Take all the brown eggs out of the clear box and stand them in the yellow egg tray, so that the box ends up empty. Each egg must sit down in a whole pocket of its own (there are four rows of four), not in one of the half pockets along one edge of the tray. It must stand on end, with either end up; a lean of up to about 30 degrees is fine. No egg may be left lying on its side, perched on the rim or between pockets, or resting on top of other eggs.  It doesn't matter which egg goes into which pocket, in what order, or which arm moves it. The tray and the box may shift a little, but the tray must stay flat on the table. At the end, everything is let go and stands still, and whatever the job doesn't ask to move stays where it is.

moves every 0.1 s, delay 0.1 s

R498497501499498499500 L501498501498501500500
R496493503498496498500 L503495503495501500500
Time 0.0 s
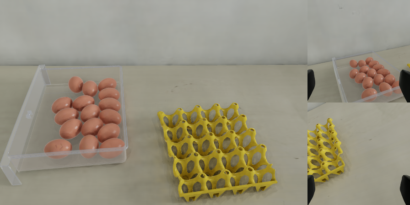C541 R570581288497556583592533480099 L433554289518508598597513481099

R490482510496490494500 L507487510487502500500
R484471517494484491500 L512479517481504500500
R475463529493477487500 L515476531474503500500
R468460539492473484500 L517478543469503499500
R460467549493470483500 L516490556465500500500
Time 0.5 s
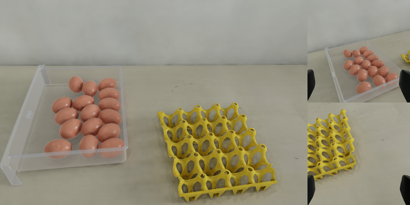C541 R565575291489564576596526492099 L436549294521527594596511475099

R454474554493469482500 L515500564464498502500
R452487552495471483500 L513513563468496504500
R451494548496474486500 L511520559472495504500
R464500534498481490500 L507519542480495503500
R475500524500487493500 L505515528486496502500
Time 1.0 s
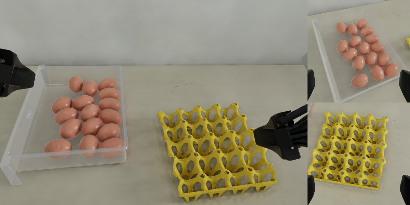C541 R544567311476578558594504533099 L441550322516571568597501476099

R487499513501493496500 L503506514494498501500
R493497508501497499500 L502502506
R497497506 L502500503
R498497505 L502499502
R498497505 L502499502
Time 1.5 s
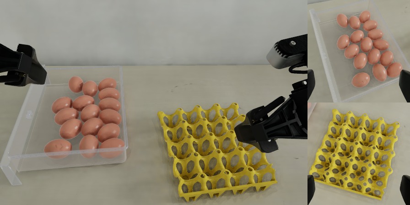C541 R540568314475580555591500540099 L441553326514577563598501478099

R498496505 L502499502
R498496505 L502499502
R498496504 L502499502
R498497504 L502499502
R498497504
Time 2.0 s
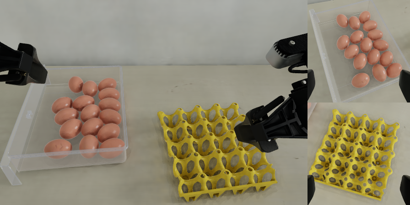C541 R540568314475580555591500541099 L441553327514577563598500478099

R498497504
R498497504
R498497504
R499498503
R499499502
R499499502
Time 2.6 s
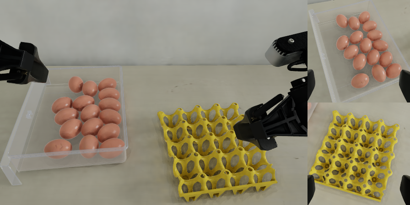C541 R540568315475580555591500541099 L442553327514577563598500478099

R499499502
R499499501
R499499501
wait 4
L501504504499502501500
L502508509498504502500
L504520524495512506500
L506530538493519508500
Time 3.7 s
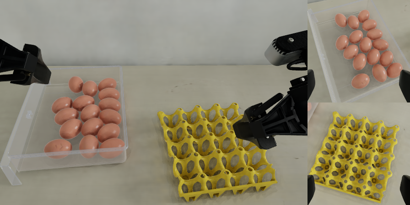C541 R540567315475579556591500541099 L442555329514578560597502475099

L508542553490526511500
L510549560488531513500
L511553564487533514495
L511554564487534514495
L509549557488531513490
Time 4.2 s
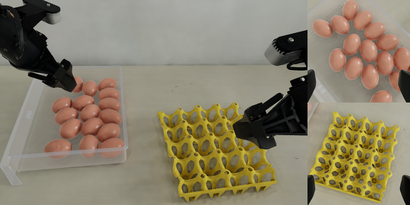C541 R540567315475579556591500541099 L446574353520590539579509439096

L507543550489528511490
L503529533492520509490
L501518519494513506490
L499507506497507503490
L499501501499503501490
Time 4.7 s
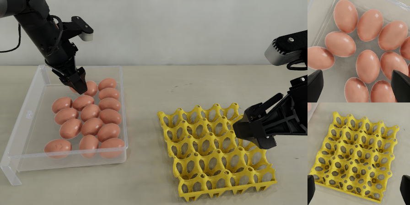C541 R540567315475579556591500541099 L448590371518596521556508417077

L499498499500502500490
L499498499500501500490
L499498499500501500490
L499498499500501500492
L499498499
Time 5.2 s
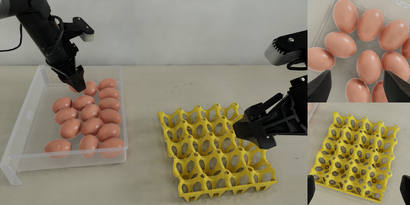C541 R540567315475579556591500541099 L448591371518596520555508417060

L499498499
L499498499
L499498499
L499498499
hold
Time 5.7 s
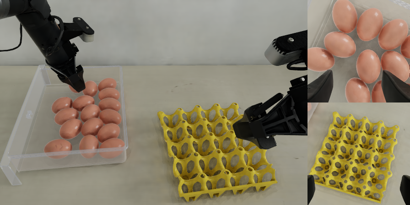C541 R540567315475579556591500541099 L448591371518596520554508416056

hold
L500506499498499500500
L500514497496498500500
L500524496493497500500
L500533495491496501500
L501535497492496500500
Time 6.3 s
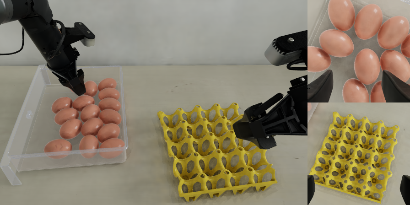C541 R540567315475579556591500541099 L448595370517597516555504416056

L503535500495497500500
L504528502
L505522505
L505515505
L504512504
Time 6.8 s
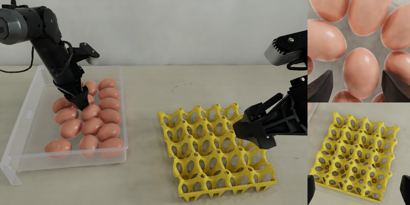C541 R540567315475579556591500541099 L448607369516598510556499417056

L504507503501499500495
L503505503501499500495
L503504502501499499490
L502503502501499499490
L502502502501499500490
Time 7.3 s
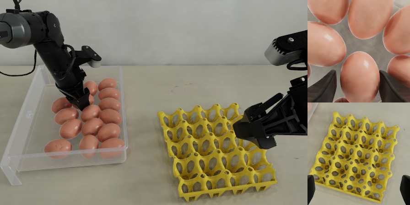C541 R540567315475579556591500541099 L449608370516598510556499417048

L502503501501499500490
L502503501500499499490
L501503501500499499495
L501503501500499500495
R498500501 L502496501501499499495
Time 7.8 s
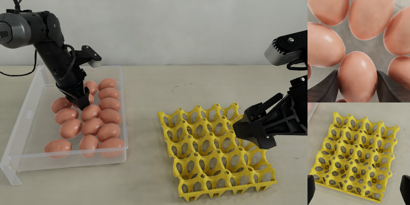C541 R540567315475579556591500541099 L449608370516598511556500417042

R496500502499500501500 L501490501502498499505
R488501504497501505500 L503472498502495498500
R481500507496502508500 L505455496502491497500
R472500509494504512500 L513450488498480493500
R467500511492505514500 L520453479494470490500
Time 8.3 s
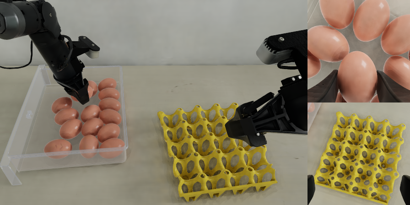C541 R536569316472580553591506540099 L449600370517598514561501421042

R465501512491505516495 L528469470486459485500
R464501512491505516495 L533483465481453482500
R463500512492505516490 L535491463476449480500
R463500512492504515490 L535493462473448480500
R464500512492504515490 L535492463471448480500
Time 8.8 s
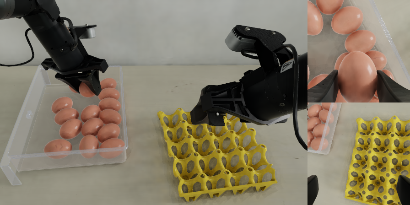C541 R522571320459580544591529531089 L460589359529595508592474471042

R464500512492504515490 L536490463469449481500
R463500512492504516490 L536490464470449481500
R463499512492504516490 L537490464470449482500
R463499512492504515490 L536490466472448482500
R464499512492504515490 L536489470474447482500
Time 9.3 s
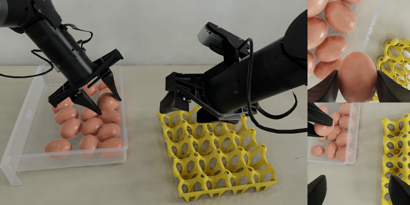C541 R508572324447576537585549520072 L472587345548588498580458543042

R467499510492504514493 L532490474477452484500
R470498509493503513500 L529491478480456486500
R478497506495502509500 L520493485486468490500
R485497504497501506500 L513495491491478493500
R492496501499500504500 L506496497496488496500
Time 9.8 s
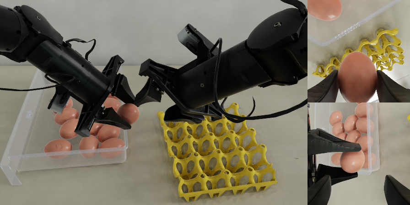C541 R495573328437570533576565508061 L485584333563577509525469592042

R495496500 L502497500498494498500
R497496499 L501498500499497499500
R497497499
R498498499
R498498499
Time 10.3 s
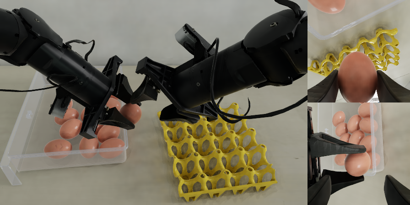C541 R494573329435569532574567507061 L486583332564576511519471594042

R498498499
R498498499
R498498499
R498498499
R498498499
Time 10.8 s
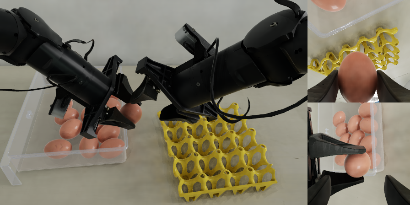C541 R494573329435569532574567507061 L486583332564576511518471594042

R498498499
R498498499
R498498499
R499498499
R499498499
R499499499
R494504502
R489510506
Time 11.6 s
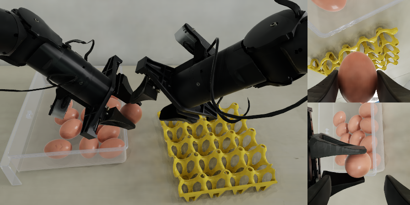C541 R494573329435569533574567507061 L486583332564576511518471594042

R484517510
R481520512
R482518512
R483515511
R487510509
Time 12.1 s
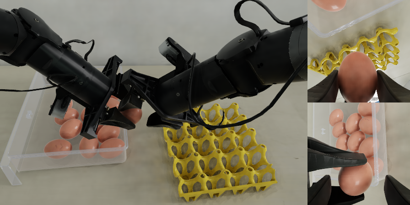C541 R488580332435569531574567507061 L486583332564576511518471594042

R491507507
R495502504501500500495
R498499503501500500495
R499498502501500500490
R500498501501500500490
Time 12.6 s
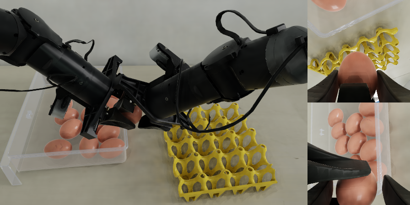C541 R484584333435569531574567508055 L486583332564576511518471594042

R500499501500500500490
R500499501500500500490
R500499501500500500490
R500499501500500500490
R500499501500500500495
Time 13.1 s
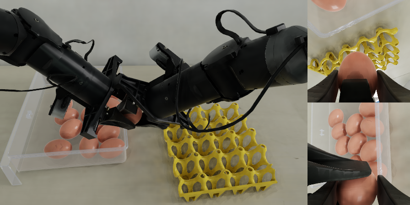C541 R484584334435569532574567508043 L486583332564576511518471594042

R500499500500500500495
R500499500500500500495 L500500500500500500514
R500499501500500500505 L499499500500500500514
R504498500 L496498501500500500508
R508497498 L492497501
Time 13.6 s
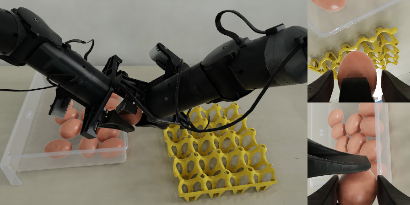C541 R484584334435569532574567507043 L486583332564576511518471594055

R517495496 L482496503501501501500
R526494495500501499500 L473494504501503502500
R527494499497504497500 L469497508505512506500
R524495502495507495500 L470500511509522510500
R519498507491511492500 L472504518515533515500
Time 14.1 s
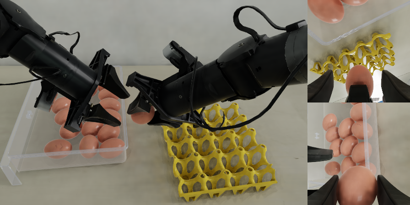C541 R490583334437570533575566506043 L480581334564576512520469593055

R515498512489514490500 L472511522518541519500
R514498517488516488500 L471515525520546522500
R514504516486517486500 L470516526521547523500
R515508515485517485500 L469515527522547524500
R516508515485518485500 L469515527523547524500
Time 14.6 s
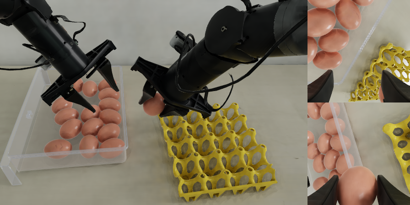C541 R496583340456584532583552479043 L469582345545589503575460553055

R517507515485518485500 L469515528522548524500
R517506515486518485500 L471514528521549524500
R516505513487516486500 L474513526517545523500
R515504510488514487500 L476512523514540521500
R512503506491510490500 L483509517510529515500
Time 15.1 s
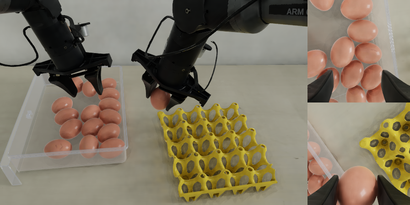C541 R500586348479595522582529451043 L458587356520598510597482485055

R510502502494507493500 L488507512507519511500
R508501500497504496500 L493505509504510506500
R506500500499502497500 L496504506503505503500
R505499500 L497503505501503502500
R505499500 L498503504
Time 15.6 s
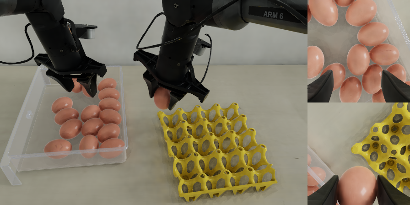C541 R502587349487598517580521444043 L455588358512598513593493464055

R504498499 L497503503
R504498499 L497504503
R504499499 L497504503
R504499499 L497504503
R504499499 L497503502
R504499499 L497503503
R504499499 L497503502
R503499499 L498502501
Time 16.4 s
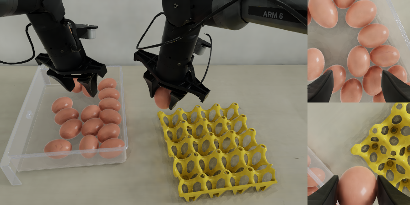C541 R502587349488598518581520444043 L455588359512598513593493463055

R502499499 L498502501
L498502501
L498502501
L498502501
L498502501
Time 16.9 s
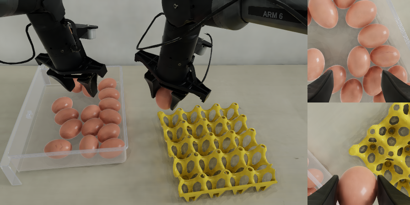C541 R503587349489598517581519444043 L455588359512598513593494463055

L498502501
L498501501
L498501500
L498501500
L498502500
L498502500
L498501500
L498501500
R503501502499500500500 L499508501499501502500
R505503504498500499500 L499515502498502504500
R510509508497501498500 L500523502496504506500
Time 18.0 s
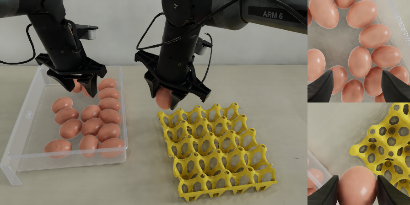C541 R503587349489598517581519444043 L455589359512598513593494463055

R515516511496501498500 L500528503495505508500
R515524510495501497500 L500530501495504507500
R512527508495500497500 L499530500495503505500
R506526504495500498500 L499528500496501503500
R503525502496500498500 L499525501498501502500
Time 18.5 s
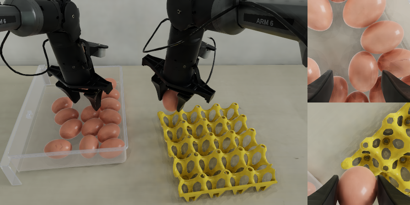C541 R507593352492599513580514442043 L455601360504600507591499459055

R501521502497500499500 L499520502
R501518502497500499500 L500517503
R501514502 L499515502
R501512502 L499513500
R501508502499500501514 L499510499499500501495
